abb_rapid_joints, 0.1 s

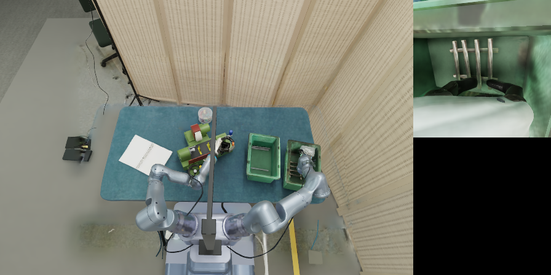R joints 32 -67 27 -62 26 21 -90, 429 -546 87, -26 5 -96, 94 -20 -27, 14, tips 0 106 102, -20 122 130, -26 79 87, -42 75 79, -59 69 78. L joints -65 -111 -32 -90 28 67 -14, 447 -121 235, 16 -99 0, 99 16 0, 22, tips 1 94 114, 21 119 144, 30 69 105, 44 68 91, 58 62 77. Camera -152 -7 1407, 48 3 -88, 3 -100 -2
T_ROB_R: MoveAbsJ [32.0,-66.7,27.1,-62.3,25.9,20.8,-90.0], vmax, fine, tool0;
T_ROB_R: g_MoveTo 14.4;
T_ROB_R: Set_thumb [0.2,105.9,101.9];
T_ROB_R: Set_index [-20.1,122.2,130.2];
T_ROB_R: Set_middle [-26.0,78.6,86.8];
T_ROB_R: Set_ring [-41.6,74.5,78.7];
T_ROB_R: Set_little [-58.9,69.0,77.6];
T_ROB_L: MoveAbsJ [-65.0,-111.3,-32.3,-89.6,27.9,66.6,-13.6], vmax, fine, tool0;
T_ROB_L: g_MoveTo 22.2;
T_ROB_L: Set_thumb [1.4,93.8,113.6];
T_ROB_L: Set_index [21.1,118.7,144.3];
T_ROB_L: Set_middle [29.7,68.6,105.2];
T_ROB_L: Set_ring [44.0,68.0,90.9];
T_ROB_L: Set_little [58.1,62.1,76.5];

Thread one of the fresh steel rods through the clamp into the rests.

T_ROB_R: MoveAbsJ [31.3,-71.1,28.2,-58.5,22.7,20.1,-89.4], vmax, fine, tool0;
T_ROB_R: g_MoveTo 21.4;
T_ROB_R: Set_thumb [0.3,106.0,101.5];
T_ROB_R: Set_index [-20.1,121.9,130.1];
T_ROB_L: g_MoveTo 0.0;
T_ROB_L: Set_thumb [1.4,93.6,113.9];
